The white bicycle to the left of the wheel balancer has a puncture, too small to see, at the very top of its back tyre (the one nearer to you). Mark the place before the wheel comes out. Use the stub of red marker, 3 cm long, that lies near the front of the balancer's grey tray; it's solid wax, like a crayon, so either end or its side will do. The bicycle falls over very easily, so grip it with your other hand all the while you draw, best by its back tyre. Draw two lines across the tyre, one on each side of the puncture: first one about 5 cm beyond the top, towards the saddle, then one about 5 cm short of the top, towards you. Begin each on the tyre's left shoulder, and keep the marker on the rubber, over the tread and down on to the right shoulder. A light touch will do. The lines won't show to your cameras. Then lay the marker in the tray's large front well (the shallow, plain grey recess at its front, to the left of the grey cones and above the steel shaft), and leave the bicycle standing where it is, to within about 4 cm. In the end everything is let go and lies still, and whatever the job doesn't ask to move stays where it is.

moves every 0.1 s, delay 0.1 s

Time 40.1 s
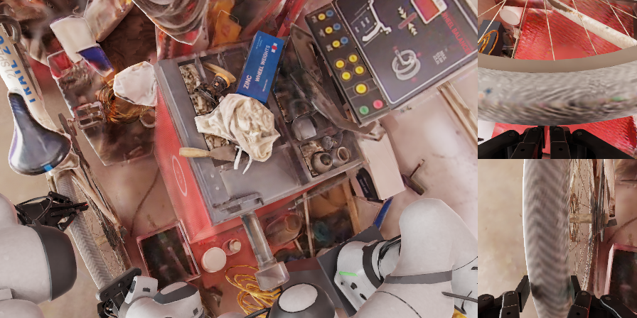C566 R466789243456587523577523559052e568652225 L443767305581548535453515587007e443633250

R492506499 L494501498
R492506499 L499494501
R492506499 L503486503
R492506499 L501474495501500501494
R492506499 L499462487503500502494
R492506499 L497457474506500503494
R492506499 L496456462509500504494
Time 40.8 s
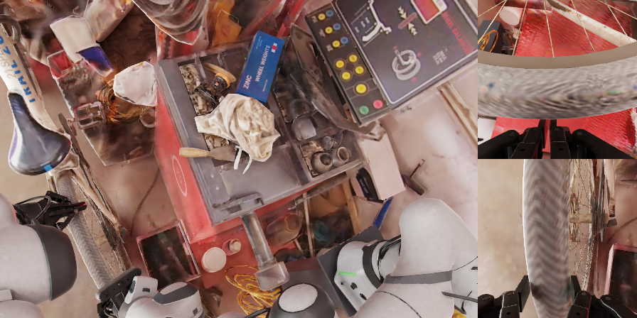C566 R466789243456587523577523559052e568652225 L440763302579549536452512587007e443629249

R493506499 L499463451511500505494
R493506499 L503470446512500504494
R493506499 L506479445513500504494e490464486
R493506499 L507485448514500504494e485472486
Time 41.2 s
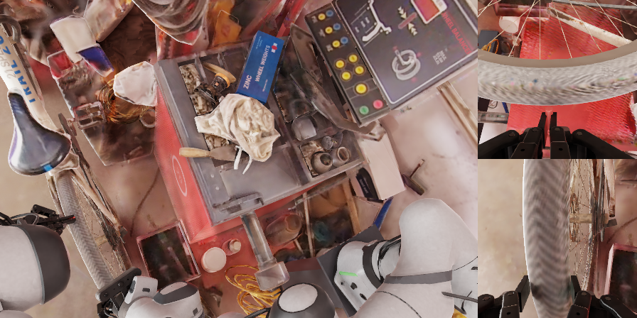C566 R466789243456587523577523559052e568652225 L437760287576551540452502588007e441622248

R493506499 L505493452515499504494
R493506499 L504498456515499504494
R493506499 L505505470513499503494
R493506499 L505512481511499502494
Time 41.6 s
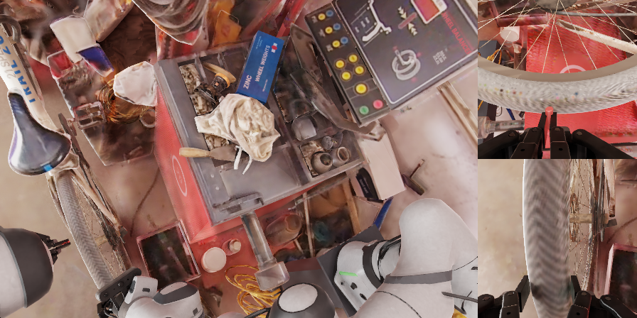C566 R466789243456587523577523559052e568652225 L436763273574550546452491587007e437622246

R493506499 L506515494508499501494
R493506499 L507516501506500500494
R493506499 L508512507505501500494
R493506499 L508509511504501500494
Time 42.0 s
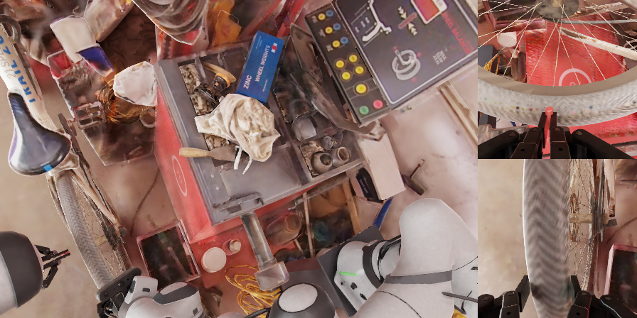C566 R466789243456587523577523559052e568652225 L436769270573549548451488587007e435626245

R493506499 L509502512504501500494
R493506499 L511496511504500500494
R493506499 L512491510503500500494
R493506499 L512488509503500500494
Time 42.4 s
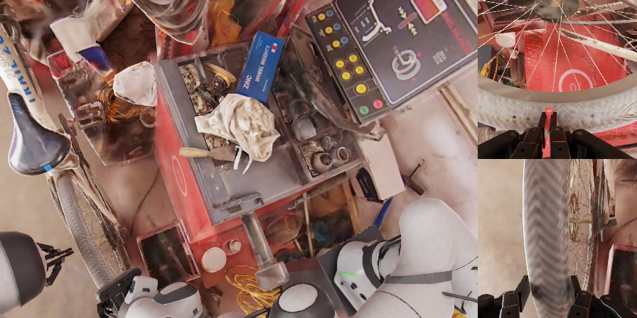C566 R466789243456587523577523559052e568652225 L438771272573549548451488587007e435628246

R493506499 L512486508503501500494e500483497
R493506499 L512484507e501481496
R493506499 L511483507
R493506499 L511482506
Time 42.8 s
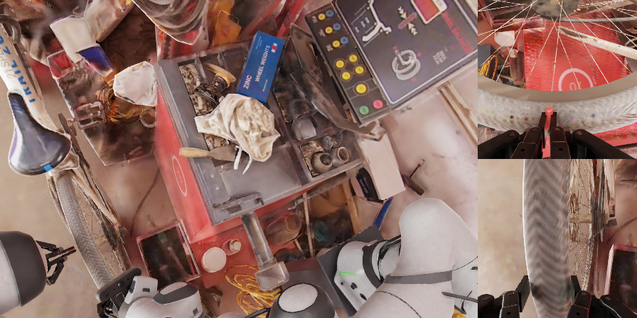C566 R466789243456587523577523559052e568652225 L439771273573549548452487587007e435627246

R493506499 L510482504
R493506499 L510483503
R493506499 L509484502
R493506499 L509484502
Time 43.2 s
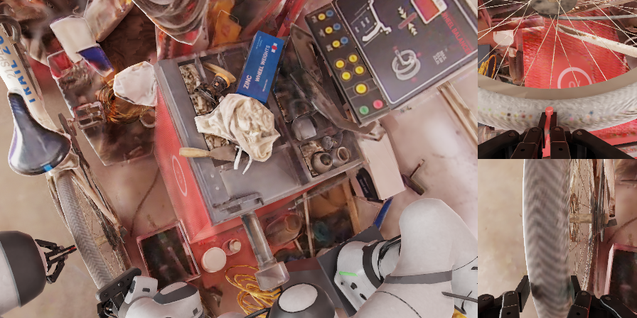C566 R466789243456587523577523559052e568652225 L439770274573548548452487587007e435626246

R493506499 L509485502
R493506499 L508486502
R493506499 L506489501
R493506499 L503494499
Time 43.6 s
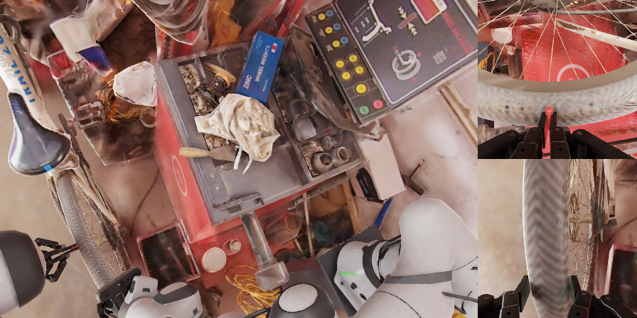C566 R466789243456587523577523559052e568652225 L441766275573548549452486586007e435623245

R493506499 L501498498
R493506499 L499501498
R493506499 L499502499
R493506499 L498503500
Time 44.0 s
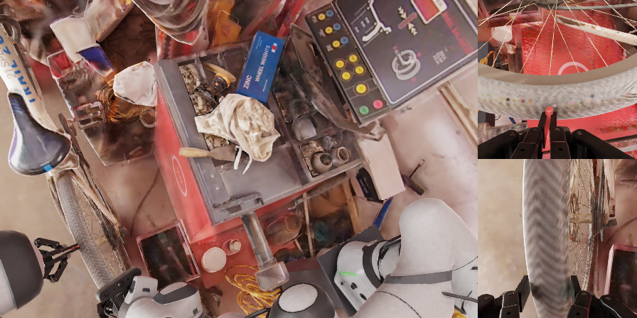C566 R466789243456587523577523559052e568652225 L442765274573548549452485587007e435622245

R493506499 L499503500
R493506499 L499503501
R493506499 L499503501
R493506499 L499503501
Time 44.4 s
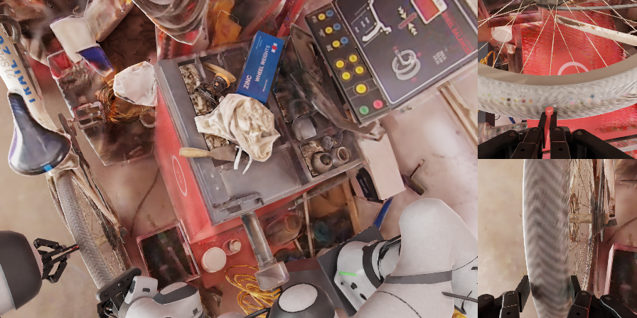C566 R466789243456587523577523559052e568652225 L441765274573548549452485586007e435622245

R493506499 L499503501
R493506499 L503501502
R493506499 L506499503
R493506499 L509497504
R493506499 L511494505
R493506499 L511492504
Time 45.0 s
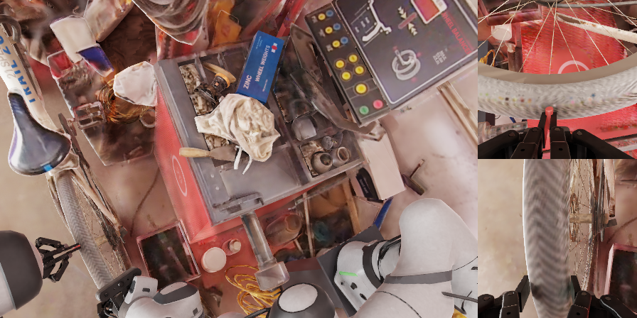C566 R466789243456587523577523559052e568652225 L443765275574547549452485587007e435622245

R493506499 L512489505
R492506499 L514487506
R492506499 L517486506
R492506499 L518487507
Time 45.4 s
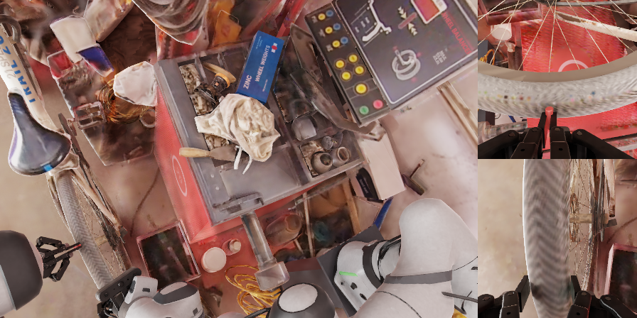C566 R466789243456587523577523559052e568652225 L444764275574547549452485587007e436621245

R492506499 L518489507
R492506499 L518492507
R492506499 L518494508
R492506499 L518497508
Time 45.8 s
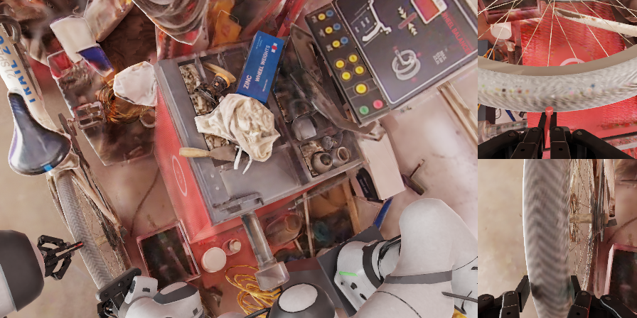C566 R466789243456587523577523559052e568652225 L445763276574548548453485587007e437619245

R492506499 L518498509
R492506499 L518498509
R492506499 L518498509
R492506499 L518498509
R492506499 L518498509
R492506499 L518498509
R492506499 L517498509
R492505499 L517498508
R492505499 L517498508
R492505499 L517496508
R492505499 L517495508
R491505499 L517493507
R491505499 L517491507
R491505499 L517491507
R491505499 L517492507
R491505498 L513494506
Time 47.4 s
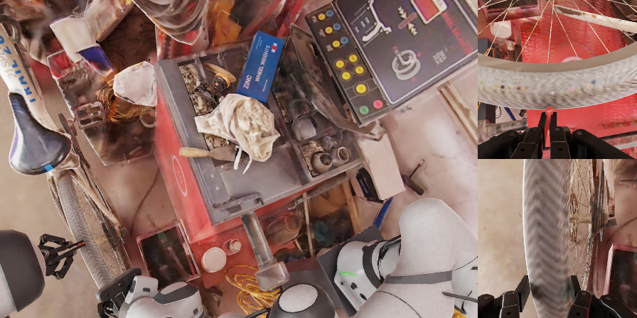C566 R466789243457587523577523559052e568652225 L447762277574547548454485587007e437618245

R491505498 L510496504
R491505498 L508498504499497501494
R491505498 L507499503498497501494
R491505498 L506501503
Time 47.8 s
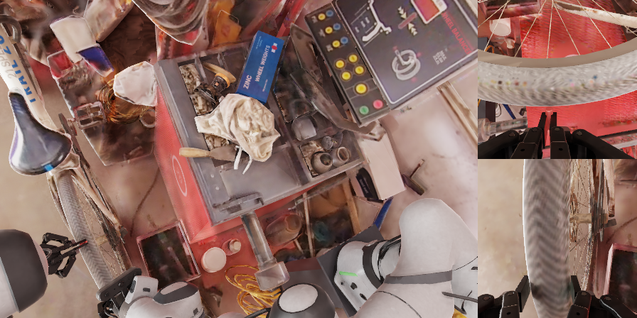C566 R466789243457587523577523559052e568652225 L449761278574547549453485587007e439617245

R491505498 L502502501
R491505498 L498502501
R491505498 L496502500
R491505498 L495502500
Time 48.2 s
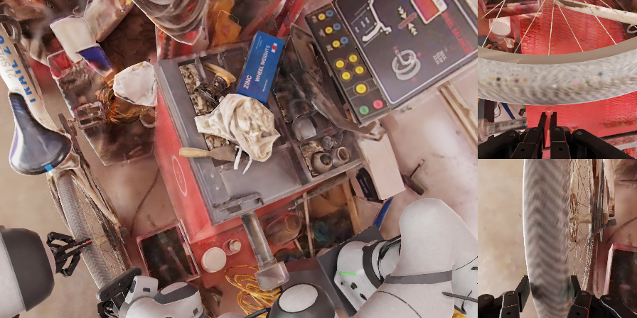C566 R466789243457587523577523559052e568652225 L450762278574547548453485587007e440617246

R491505498 L495501500
R491505498 L495501500
R491505498 L495501500
R491505498 L495501500
R491505498 L496502500
R491505498 L496502500
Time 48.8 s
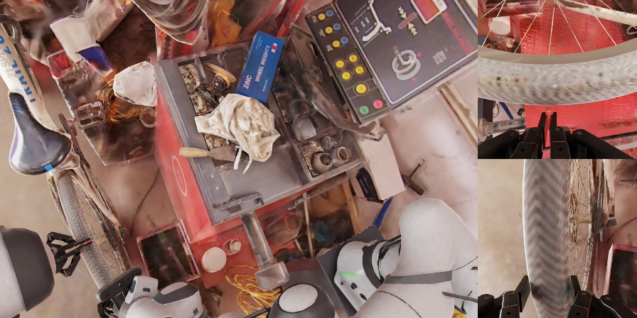C566 R466789243457587523577523559052e568652225 L450762278573547549452486586007e440617246

R491505498 L497503501
R491505498 L499504503
R491505498 L500505504
R491505498 L502506505
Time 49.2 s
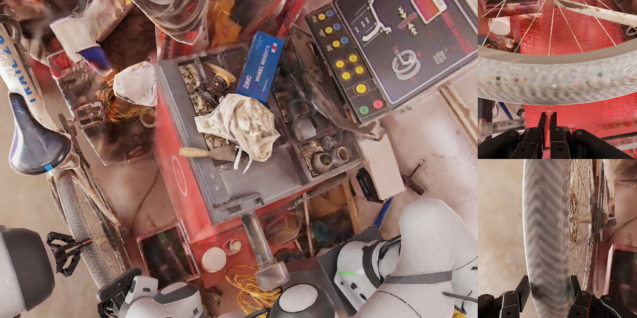C566 R466789243457587523577523559052e568652225 L450762278573548549451486586007e441617246

R491505498 L503507506
R491505498 L504509507
R491505498 L506510507
R491505498 L507511508
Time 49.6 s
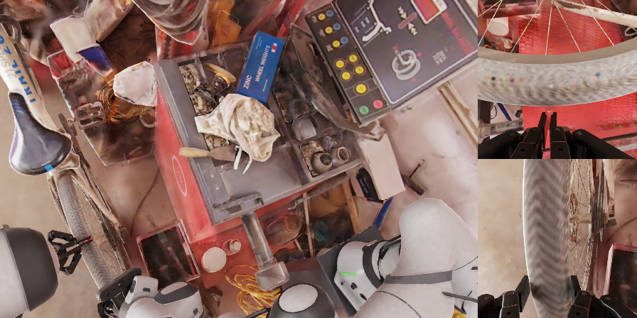C566 R466789243457587523577523559052e568652225 L451762280572548550451485586007e441617246

R491505498 L507513508
R491505498 L507514508
R491505498 L507515507
R491505498 L507516506
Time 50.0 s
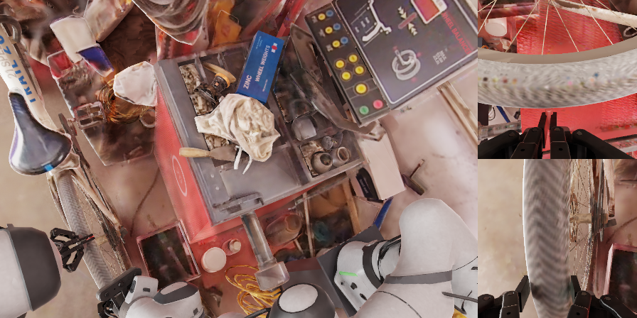C566 R466789243457587523577523559052e568652225 L452763282572549550451485586007e442617246

R491505498 L506516504
R491505498 L505516503
R491505498 L504515502
R491505498 L503514501
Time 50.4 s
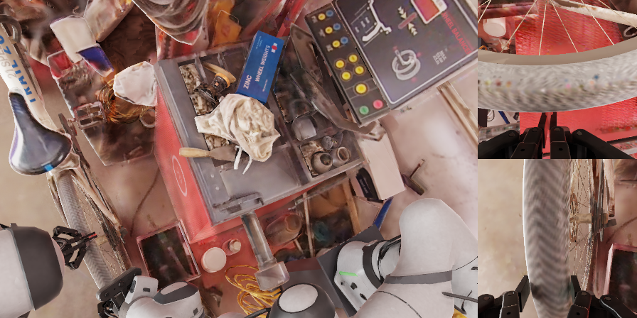C566 R466789243457587523577523559052e568652225 L453764283572549550451485586007e442618247

R491505498 L502513500
R491505498 L502513499
R491505498 L501512499
R491505498 L501512499
R491505498 L501512499
R491505498 L501512499
R491505498 L503513499
R491505498 L505514499
R491505498 L506516499
R491505498 L506518499
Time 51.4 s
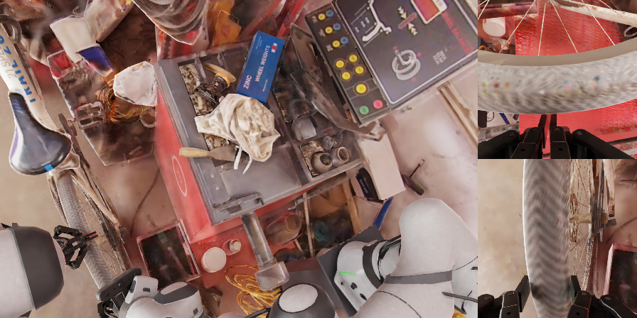C566 R466789243457587523577523559052e568652225 L453765283572549550450485586007e442618247

R491505498 L505518498
R491505498 L504517497
R491505499 L502516497
R491505499 L500515496
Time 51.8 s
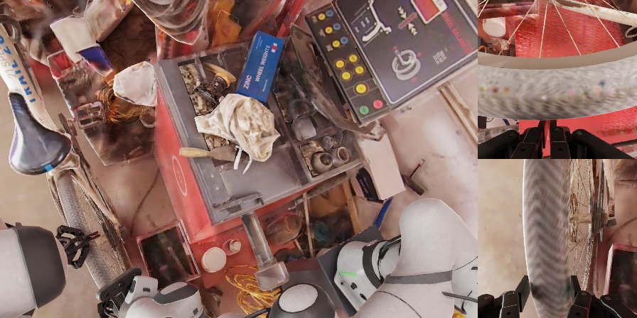C566 R466789243457587523577523559052e568652225 L454766283572549550451486586007e443619247

R491505499 L500514496
R491505499 L499514496
R491505499 L499514496
R491505499 L499514496
R492505499 L499514496
R492505499 L500513496
R492505499 L499513496
R492505499 L499513496
R492505499 L501508496
R492505499 L502502496
R492505499 L505488497
R492505499 L507474498
R492505499 L517454501499502501494
R492505499 L528437505498502502494
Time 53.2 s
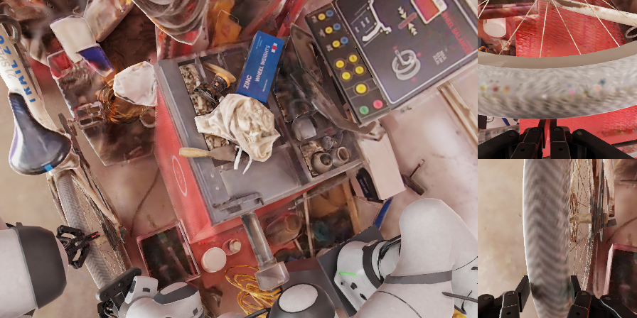C566 R466789243457587523577523559052e568652225 L454764283571550550451485586007e445615246

R492505499 L548427513495501506494
R492505499 L565423519492501509494e557406459
R492505499499500503538 L577423522490501512494e564407449
R492505499499500503538 L585424523489501513494
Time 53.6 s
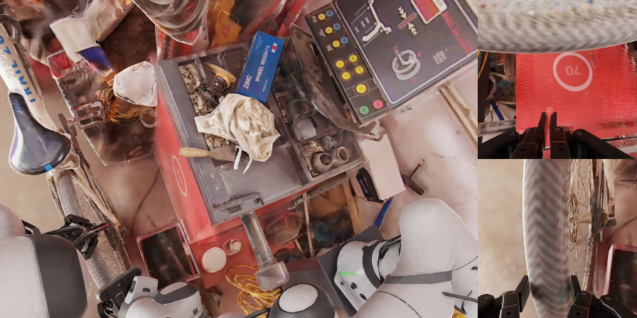C566 R466789243457587523577523559052e568652225 L466747290566561545452488587007e458596239

R492505499499500503538 L584426523489500514494
R493505499499500502529 L581429522489500514494
R495504500499499502520 L577432523490500514494
R497502500499499501511 L575435524490500514494
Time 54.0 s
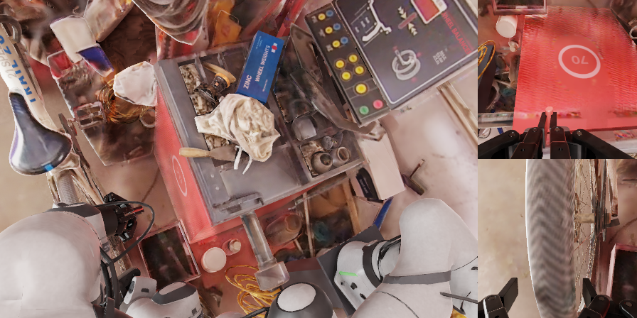C566 R464791243455587523577524559087e568654226 L490729299553576537452491587007e475578224

R500495499 L571441524489501513494
R502494498 L552457520493501509494
R505489496 L547464521493501508494
R506490496 L534477515494502506494
